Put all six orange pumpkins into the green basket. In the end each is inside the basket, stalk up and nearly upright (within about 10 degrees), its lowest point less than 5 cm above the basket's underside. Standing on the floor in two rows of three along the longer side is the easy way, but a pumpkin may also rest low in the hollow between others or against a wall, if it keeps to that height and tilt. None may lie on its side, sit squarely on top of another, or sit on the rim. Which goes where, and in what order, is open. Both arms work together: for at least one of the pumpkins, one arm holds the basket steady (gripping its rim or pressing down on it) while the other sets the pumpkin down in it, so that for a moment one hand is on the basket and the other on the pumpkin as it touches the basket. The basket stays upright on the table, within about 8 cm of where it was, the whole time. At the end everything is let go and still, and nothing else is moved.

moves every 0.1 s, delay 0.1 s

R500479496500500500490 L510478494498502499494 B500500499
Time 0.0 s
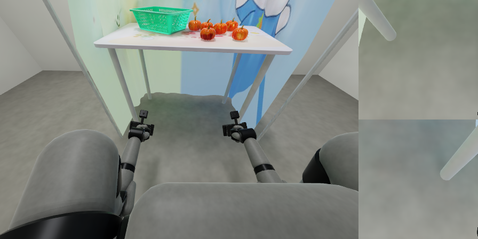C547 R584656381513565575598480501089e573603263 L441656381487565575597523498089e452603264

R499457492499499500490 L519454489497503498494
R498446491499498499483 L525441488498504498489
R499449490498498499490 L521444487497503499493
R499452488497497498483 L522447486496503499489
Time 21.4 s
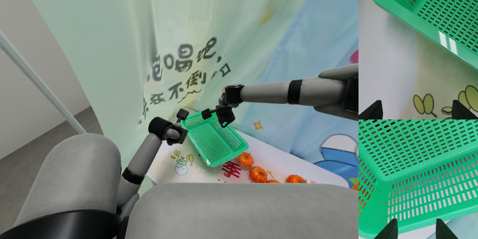C547 R558624360515599501494500600028e590528298 L499628349522580556588509453050e450601259

R524501488 L501501496504507503500
R523501488500499501500 L499500498504507504500
R523502484500497502500 L503500497505510504500
R532504478500497501500 L503501496507512505500
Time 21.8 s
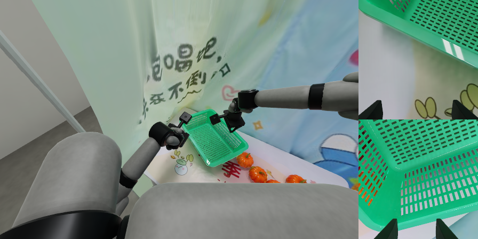C547 R566626354513599501490500600028e597526292 L501628348526577558581516444050e443598258

R525502487 L499500498504507504500e487491498
R522501488500499500500 L501500498504507503500e489492498
R522501486500496502500 L503500496505509503500
R532503481500497501500 L505502493506512504500
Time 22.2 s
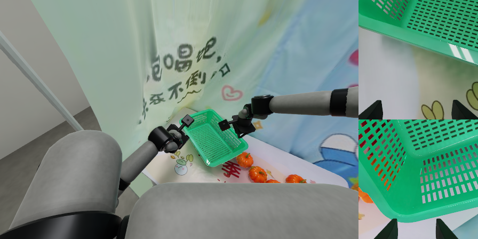C547 R575628348511599500487501599028e602524285 L502629347529574560573524436050e436593258

R526502487 L499501498504508504500
R522501487501498500500 L500500499504508504500
R522503484501496502500 L503500497506510504500
R533504478500497502500 L503503495506511505500
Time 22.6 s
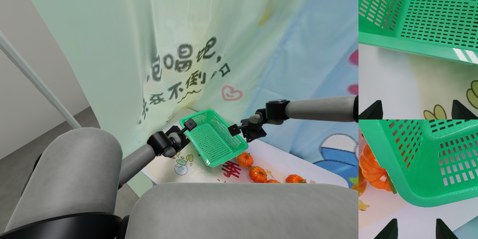C547 R584629342509600501483500599028e607521279 L504629345533571562563532429050e431588259

R538504478500498501500 L501504495506511505500
R535505479500498501500 L502502496507512505500
R534507477499498501500 L502503496507512505500e486477508
R522505485 L500502497503507504500e491482509
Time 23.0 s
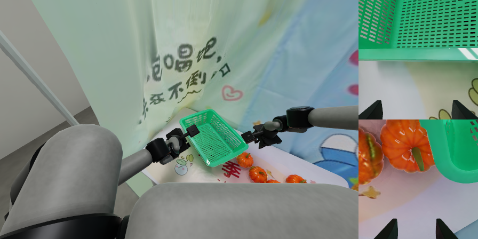C547 R597631334507600502479500598028e611519271 L506630343539567563550542424050e426582260

R523504484499499500500 L498500500504506504500
R525504483500497501500 L501499500506509504500
R533506476499497501500 L502503495507512505500
R526505482 L499503496503507504500
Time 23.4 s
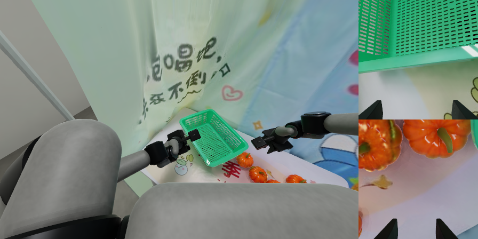C547 R606632329505600502475500597028e612518267 L507631342543565563538550422050e423577262

R522504484500499500500 L500501498504507503500e495485507
R523505483500497501500 L503501497505510504500e495484509
R532507476499497502500 L501502497507511505500
R525505482 L499499500505506504500
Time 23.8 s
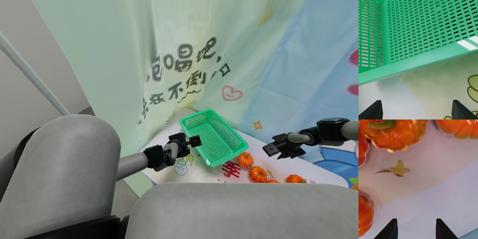C547 R615634323503600502471499596028e614517263 L509632341548563561526556422050e421573264

R522504483499499500500 L501502496503507503500
R523505483500497501500 L503503495505510504500
R532507477499497501500 L501503496506512505500
R524504483 L500502497503507504500e498489505
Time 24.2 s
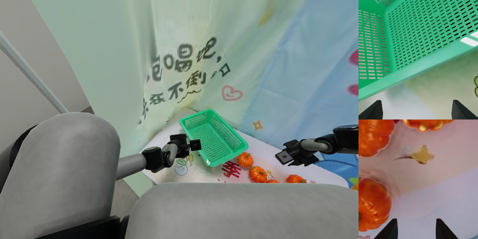C547 R624636316502600501468500595028e615518261 L510633340552560560515563424050e421570265

R520503486500499501500 L500501498504507504500
R522503486501497502500 L502500498506509504500
R533506478500497501500 L503501497507511504500
R523504483 L501501497504507503500
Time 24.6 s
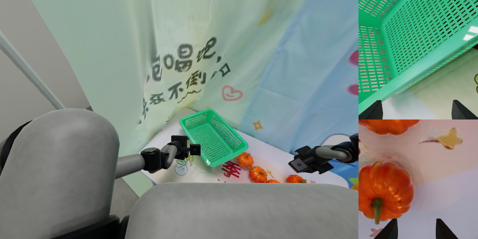C547 R634638310500600501465499594028e615519260 L511633339556559558503569428050e420568267

R520504485499498501500 L501503496504508504500
R520503486500497502500 L502503495505511505500
R525504483 L502504495505511505500
R515504486499499500500 L500501498503506503500
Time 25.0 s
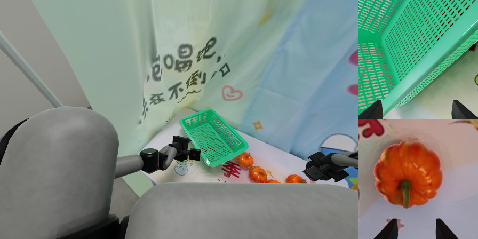C547 R643639304499600500462499593028e616521261 L513634337561557555491574433050e420566267

R505508495 L502502496505509504500
R500512500 L505503493508514506500
R499510500 L503503495505510505500
R499505500 L503502496505511505500
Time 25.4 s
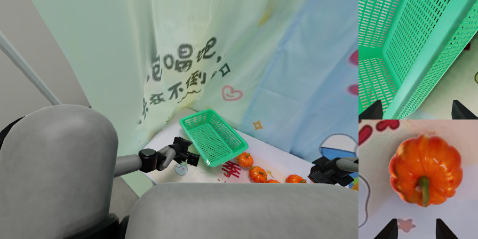C547 R646643301499600499462500592028e616524262 L513636336564557551477578442050e420565268

L505502494508515506500
R502499501 L505504494509516506500
L507502495508514505500
L506501496506511504500
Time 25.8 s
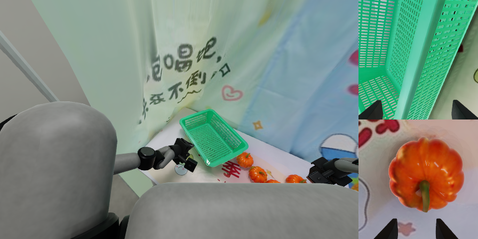C547 R646643301499600499462500592028e616525262 L515637334569557544461581455050e420564270

L506501495506511504500
L505501495507512505500
L505501495506511504500
L503499498504506502500
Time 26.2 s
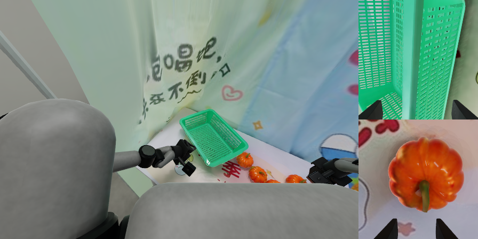C547 R646643301499600499462500592028e616525262 L517639332572558538450581469050e421563272

L502499500
hold
hold
hold
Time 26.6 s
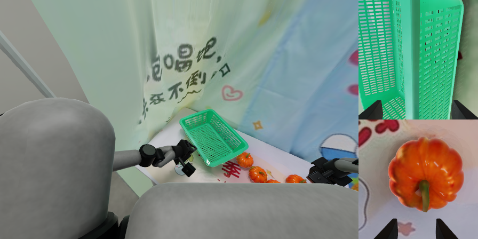C547 R646643301499600500462500592028e616525263 L517639331572558537448581473050e422564273

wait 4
R500511504500498500500 L508505503
R500522507500495500500 L516511507
R496527505499495501500 L521513509
R493526500499497502500 L520513508
R497519499 L515511505
